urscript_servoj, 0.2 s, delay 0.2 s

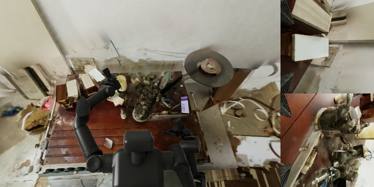R joints 32 -19 -28 -158 -3 64 53, 328 -250 111, 64 46 -61, 58 -82 -1, 95. L joints 80 150 72 -72 131 -6 77, 724 286 240, 64 55 -54, 65 -76 0, 94. Camera -121 -8 1339, 52 -2 -85, -4 -100 0
servoj([0.5586, -0.3350, -0.4918, -2.7571, -0.0574, 1.1142, 0.9321]) # right
rq_move(0) # right
servoj([1.3962, 2.6263, 1.2628, -1.2565, 2.2913, -0.1134, 1.3382]) # left
rq_move(0) # left

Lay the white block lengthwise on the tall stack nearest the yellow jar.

halt
